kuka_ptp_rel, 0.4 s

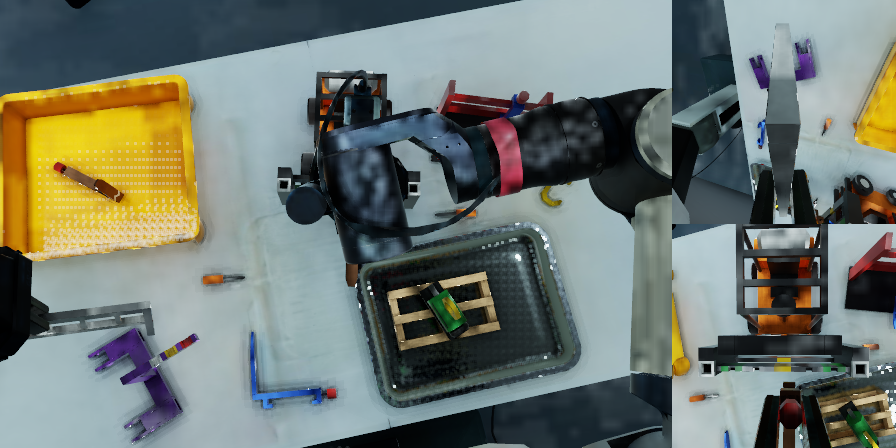R joints -107 -46 76 -110 -71 88 16, 374 -43 268, 30 -7 -95, -23 -97 0, 16. L joints -75 105 -53 -102 118 94 -26, 267 365 325, -28 -18 -94, 96 4 -29, 10. Camera 172 24 992, 20 -4 -98, -19 -98 0

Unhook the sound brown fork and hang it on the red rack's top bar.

R: PTP_REL {A1 -1.28, A2 -15.23, A3 -5.23, A4 -10.66, A5 -7.54, A6 1.86, A7 -4.29}
R: GRIP(0.0)
L: GRIP(0.0)
